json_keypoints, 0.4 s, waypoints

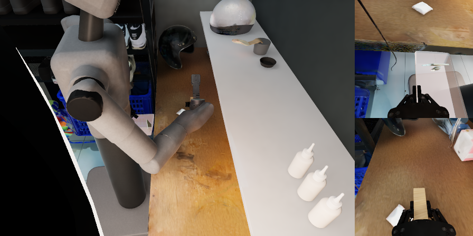R 379 205 67, 11 81 -57, 99 -14 -1, 28. L 68 258 -33, 72 -19 -66, -12 -98 15, 3. Camera 160 -720 873, 10 71 -69, 99 -14 0
{"right": {"points": [365.7, 107.6, 135.1, 355.7, 208.7, 66.9, 403.0, 201.9, 66.7]}, "left": {"points": [-18.5, 280.6, 46.9, 66.9, 246.7, -31.1, 69.6, 268.8, -34.6]}}

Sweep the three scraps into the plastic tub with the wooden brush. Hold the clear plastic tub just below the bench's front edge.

{"right": {"points": [376.0, 110.7, 135.2, 381.0, 209.3, 66.2, 400.7, 206.2, 66.1]}, "left": {"points": [-18.1, 280.5, 46.8, 67.7, 247.8, -31.1, 70.0, 267.4, -34.2]}}
